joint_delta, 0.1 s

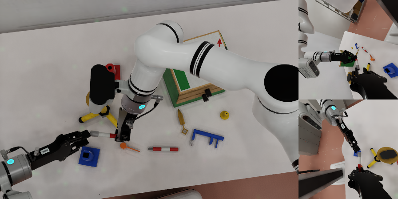R joints 87 103 36 37 119 -75 -221, 300 62 167, -28 37 -89, 92 -16 -36, 11. L joints -25 -63 159 73 -5 50 35, 308 147 189, 26 -86 -44, -32 35 -88, 27. Camera 171 13 935, 25 -6 -97, -23 -97 0

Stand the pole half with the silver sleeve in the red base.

R500500500500500500500489 L486500507498516506505499
